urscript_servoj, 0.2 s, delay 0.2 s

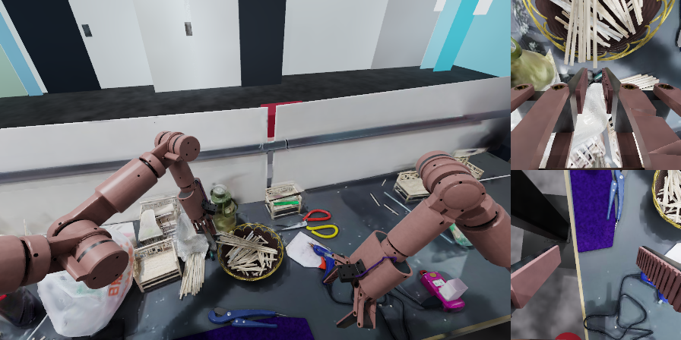R joints -50 66 67 -121 71 110 -20, 309 -158 182, -3 38 -92, 100 8 0, 81. L joints -146 -109 99 -51 -15 97 61, 550 148 110, -2 -21 -98, -99 14 -1, 17. Torso joints 108. Base. Camera 55 2 716, 81 1 -59, 1 -100 0
servoj([-0.8677, 1.1549, 1.1610, -2.1099, 1.2345, 1.9207, -0.3406]) # right
rq_move(0) # right
servoj([-2.5421, -1.9024, 1.7292, -0.8855, -0.2703, 1.6906, 1.0614]) # left
rq_move(201) # left
set_torso([0.108])
set_base([0.000, 0.000, 0.0000])

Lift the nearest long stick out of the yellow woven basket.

servoj([-2.5425, -1.9070, 1.7300, -0.8263, -0.2643, 1.6392, 1.0735]) # left
rq_move(199) # left
set_base([0.000, 0.000, 0.0006])
